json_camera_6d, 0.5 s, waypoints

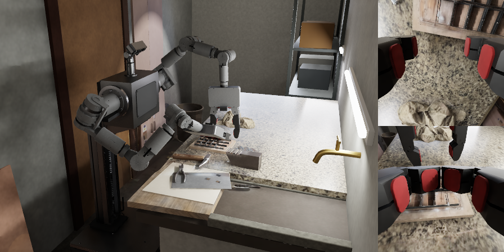R 170 62 1974, 43 18 88, 88 12 -45, 1. L 212 51 2089, 6 94 33, -96 -4 27, 106. Camera 798, 0 -94 -34
{"right": {"position": [0.170, 0.062, 1.974], "rotation": [0.192, -0.976, 0.107, 0.883, 0.124, -0.454], "gripper": 0.001}, "left": {"position": [0.212, 0.051, 2.089], "rotation": [-0.269, 0.336, -0.903, -0.962, -0.040, 0.272], "gripper": 0.106}}

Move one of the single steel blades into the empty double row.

{"right": {"position": [0.177, 0.068, 1.974], "rotation": [0.194, -0.976, 0.103, 0.884, 0.128, -0.449], "gripper": 0.000}, "left": {"position": [0.211, 0.054, 2.092], "rotation": [-0.272, 0.344, -0.899, -0.961, -0.047, 0.273], "gripper": 0.106}}
